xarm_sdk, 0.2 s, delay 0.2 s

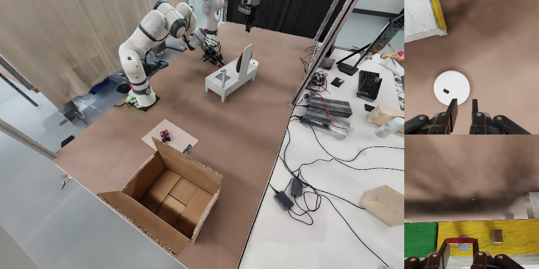R 344 56 102, 85 -24 -46, 28 96 1, 33. L 429 339 289, -1 0 -100, -88 48 1, 22. Camera 853 -1111 864, -31 50 -81, 86 51 -2
right.set_servo_cartesian([343.9, 56.4, 102.3, 179.2, 62.5, 163.1])
right.set_gripper_position(322)
left.set_servo_cartesian([428.9, 339.4, 288.7, 179.5, -0.3, -118.6])
left.set_gripper_position(213)

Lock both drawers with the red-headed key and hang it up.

right.set_servo_cartesian([344.5, 56.6, 102.3, 180.2, 61.9, 164.3])
right.set_gripper_position(4)
left.set_servo_cartesian([428.8, 339.3, 288.5, 179.5, -0.3, -118.6])
left.set_gripper_position(209)
